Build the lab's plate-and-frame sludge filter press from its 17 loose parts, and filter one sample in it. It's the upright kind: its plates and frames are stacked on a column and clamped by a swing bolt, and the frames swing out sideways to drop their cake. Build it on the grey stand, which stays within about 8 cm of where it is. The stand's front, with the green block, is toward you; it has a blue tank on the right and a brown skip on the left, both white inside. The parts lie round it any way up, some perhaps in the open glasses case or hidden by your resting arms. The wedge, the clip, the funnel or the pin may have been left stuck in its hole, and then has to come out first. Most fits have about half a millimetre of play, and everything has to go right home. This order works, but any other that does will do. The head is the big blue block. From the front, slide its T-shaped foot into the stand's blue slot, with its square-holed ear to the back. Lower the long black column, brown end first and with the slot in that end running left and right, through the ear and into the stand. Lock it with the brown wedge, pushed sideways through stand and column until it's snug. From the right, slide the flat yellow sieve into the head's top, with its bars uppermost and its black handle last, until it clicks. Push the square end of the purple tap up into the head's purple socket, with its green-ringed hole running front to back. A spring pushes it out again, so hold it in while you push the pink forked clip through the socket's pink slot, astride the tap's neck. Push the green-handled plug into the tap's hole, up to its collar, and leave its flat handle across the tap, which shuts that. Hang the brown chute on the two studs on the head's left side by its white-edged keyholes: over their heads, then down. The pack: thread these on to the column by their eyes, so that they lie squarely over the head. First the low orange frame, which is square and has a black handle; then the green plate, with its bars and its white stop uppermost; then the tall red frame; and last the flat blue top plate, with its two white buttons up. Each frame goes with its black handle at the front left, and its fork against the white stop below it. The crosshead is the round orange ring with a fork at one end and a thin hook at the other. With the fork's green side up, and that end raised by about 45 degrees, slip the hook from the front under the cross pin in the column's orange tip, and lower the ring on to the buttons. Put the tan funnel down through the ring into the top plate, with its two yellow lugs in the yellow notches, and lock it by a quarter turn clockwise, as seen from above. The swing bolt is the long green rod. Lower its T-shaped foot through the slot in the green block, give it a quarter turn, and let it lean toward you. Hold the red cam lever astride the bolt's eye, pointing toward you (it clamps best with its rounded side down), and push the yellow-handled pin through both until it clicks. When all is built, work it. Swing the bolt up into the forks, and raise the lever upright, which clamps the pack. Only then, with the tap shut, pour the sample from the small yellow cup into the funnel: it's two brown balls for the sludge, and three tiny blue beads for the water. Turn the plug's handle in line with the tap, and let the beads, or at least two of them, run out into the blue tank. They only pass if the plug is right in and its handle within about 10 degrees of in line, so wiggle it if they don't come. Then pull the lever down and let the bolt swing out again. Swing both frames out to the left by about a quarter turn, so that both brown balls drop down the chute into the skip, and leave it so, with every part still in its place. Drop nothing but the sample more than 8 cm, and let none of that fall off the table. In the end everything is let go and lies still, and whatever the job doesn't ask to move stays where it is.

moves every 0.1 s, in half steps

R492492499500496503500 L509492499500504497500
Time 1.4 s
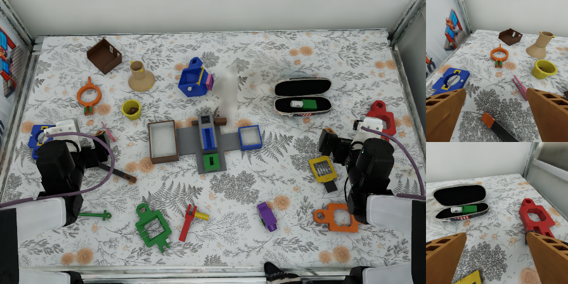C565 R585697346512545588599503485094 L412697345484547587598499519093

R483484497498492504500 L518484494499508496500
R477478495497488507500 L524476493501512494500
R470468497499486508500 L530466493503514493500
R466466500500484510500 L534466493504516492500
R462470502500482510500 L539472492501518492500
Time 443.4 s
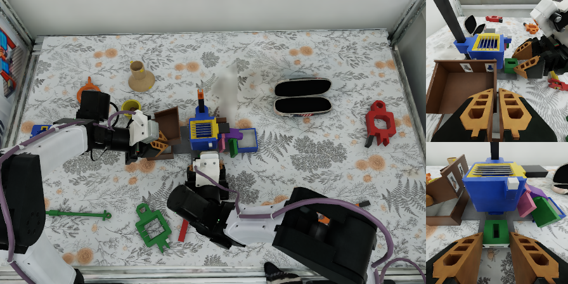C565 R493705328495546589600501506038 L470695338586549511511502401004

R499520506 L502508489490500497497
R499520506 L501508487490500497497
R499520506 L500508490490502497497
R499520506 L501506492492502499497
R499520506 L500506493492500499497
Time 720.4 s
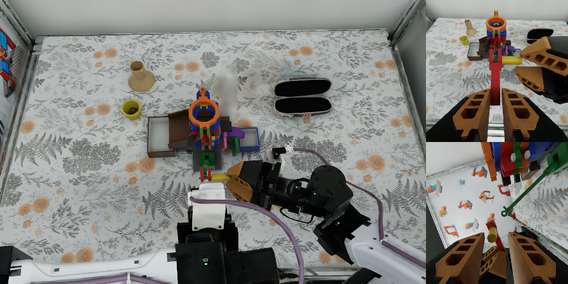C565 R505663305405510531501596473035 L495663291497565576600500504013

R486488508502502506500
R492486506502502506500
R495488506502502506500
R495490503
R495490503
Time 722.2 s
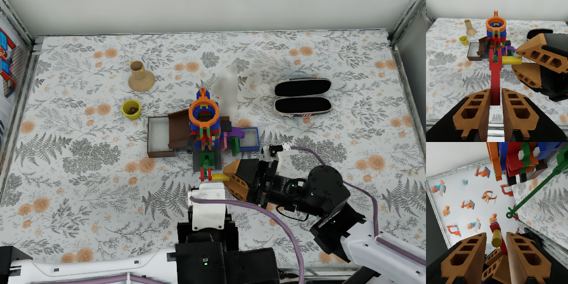C565 R503661306405506532498597475027 L496663291497565576600500504013

R497504495499500498491
R497504495499500498481
R498504497499500498485
R498504497499500498492
R500504497499500498492
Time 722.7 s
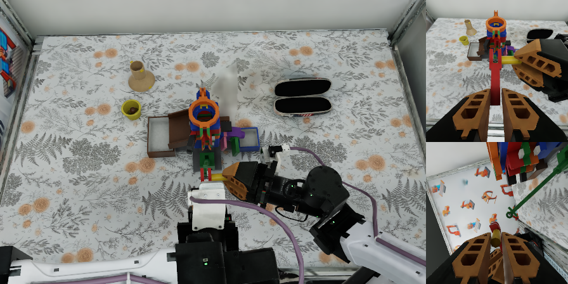C565 R503661306405506532498597475015 L496663291497565576600500504013

R500504497499500498492
R500504497
R500504497
R500504497
R500504497
R500504497
R500504497
R500504497
R500504497
R500504497
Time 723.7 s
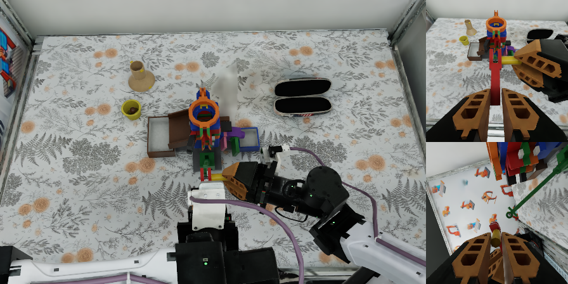C565 R503661306406507532498597475015 L496663291497565576600500504013

hold
R500504497
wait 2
R504504499
R507504500
R513504501
R518504502
R523504498
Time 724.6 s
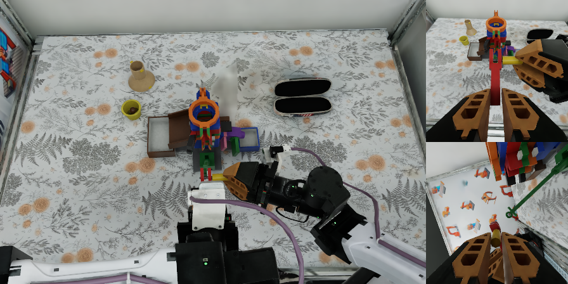C565 R504661306406507533498597474015 L496663291497565576600500504013

R526504499
R523506498
R520506498
R523506498
R520506498
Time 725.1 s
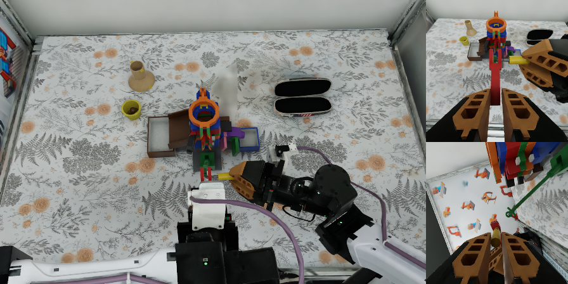C565 R507661306406507532498596473014 L496663291497565576600500504013

R522506497
R520506498
R518506497
R513506498
R510506497
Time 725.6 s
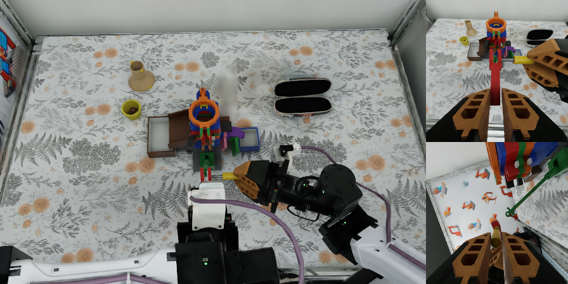C565 R508661306406507532498596473014 L496663291497565576600500504013

R510508497
R510508497
R509508496
R506502498
R503498498
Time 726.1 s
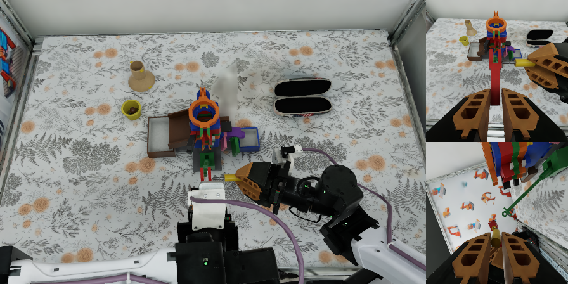C565 R509663306406508532499596472014 L496663291497565576600500504013

R502494499
R500494500
R500492500
R500492503
R500494503
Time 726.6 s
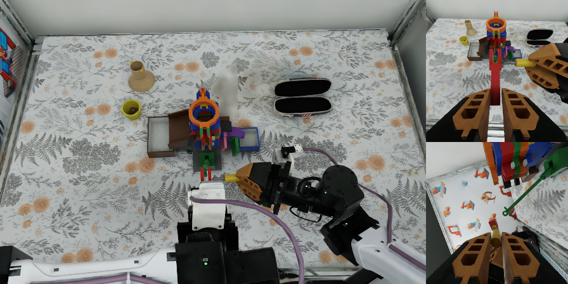C565 R510663306405508532499596473014 L496663291497565576600500504013

R498496501
hold
hold
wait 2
R501508509 L495508506
R500516517 L492516513
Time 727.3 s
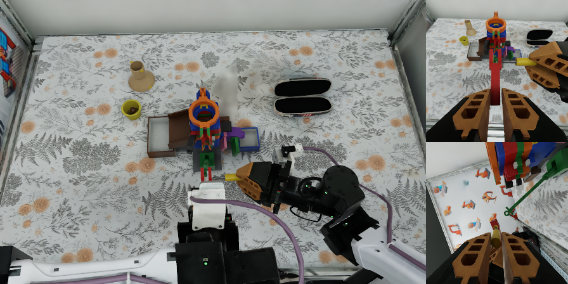C565 R510662306405507532498597475014 L496663291497565576600499504013

R499524523 L492520516
R499526523 L489520513
R499514516 L493514507
R501508512 L493510505
R500506510 L491512504
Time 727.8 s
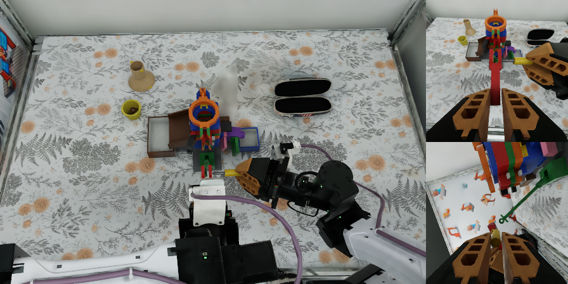C565 R510666310406508533498596473014 L496665293497565576600499504013

R499510513 L491512504
R500510510 L491510504
R500510510 L491510504
R498508511 L491514504
R499508508 L490514503
